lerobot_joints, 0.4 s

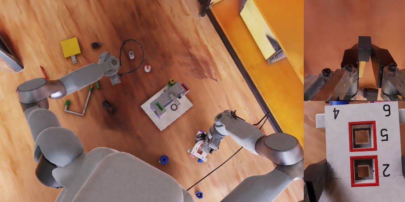R joints 12 65 -114 75 -19 32 -28, 290 -208 50, -34 3 -94, 4 100 1, 76. L joints 37 -41 28 -72 57 -4 56, 442 432 54, 19 25 -95, -79 61 0, 14. Camera 122 3 1427, 19 10 -98, 46 -89 0
{"right_j1.pos": 12.3, "right_j2.pos": 64.7, "right_j3.pos": -113.9, "right_j4.pos": 74.6, "right_j5.pos": -19.2, "right_j6.pos": 31.6, "right_j7.pos": -28.5, "right_grip.pos": 75, "left_j1.pos": 36.9, "left_j2.pos": -41.2, "left_j3.pos": 27.7, "left_j4.pos": -71.9, "left_j5.pos": 57.1, "left_j6.pos": -4.1, "left_j7.pos": 55.7, "left_grip.pos": 14}

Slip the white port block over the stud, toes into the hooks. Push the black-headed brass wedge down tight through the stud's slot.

{"right_j1.pos": 18.5, "right_j2.pos": 62.7, "right_j3.pos": -116.8, "right_j4.pos": 85.2, "right_j5.pos": -26.8, "right_j6.pos": 25.1, "right_j7.pos": -23.5, "right_grip.pos": 34, "left_j1.pos": 35.1, "left_j2.pos": -38.7, "left_j3.pos": 24.3, "left_j4.pos": -78.5, "left_j5.pos": 48.5, "left_j6.pos": -7.9, "left_j7.pos": 62.3, "left_grip.pos": 0}
